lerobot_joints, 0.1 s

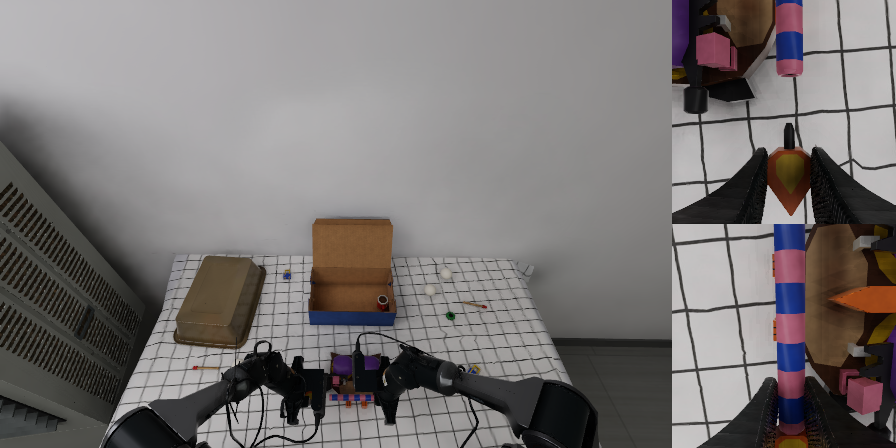R joints 52 92 -47 8 40 -44, 160 -57 66, 0 18 -98, 100 0 0, 14. L joints -31 80 -30 -35 37 86, 159 118 65, 0 -35 -94, -100 0 0, 23. Camera -67 48 936, 69 1 -73, 1 -100 0
{"right_j1.pos": 52.2, "right_j2.pos": 91.8, "right_j3.pos": -46.5, "right_j4.pos": 7.8, "right_j5.pos": 40.2, "right_j6.pos": -44.4, "right_grip.pos": 14, "left_j1.pos": -31.0, "left_j2.pos": 80.4, "left_j3.pos": -30.3, "left_j4.pos": -34.8, "left_j5.pos": 36.8, "left_j6.pos": 86.0, "left_grip.pos": 23}

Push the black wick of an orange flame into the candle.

{"right_j1.pos": 52.2, "right_j2.pos": 91.8, "right_j3.pos": -46.5, "right_j4.pos": 7.8, "right_j5.pos": 40.2, "right_j6.pos": -44.4, "right_grip.pos": 0, "left_j1.pos": -30.6, "left_j2.pos": 80.3, "left_j3.pos": -30.6, "left_j4.pos": -34.5, "left_j5.pos": 37.7, "left_j6.pos": 85.6, "left_grip.pos": 0}
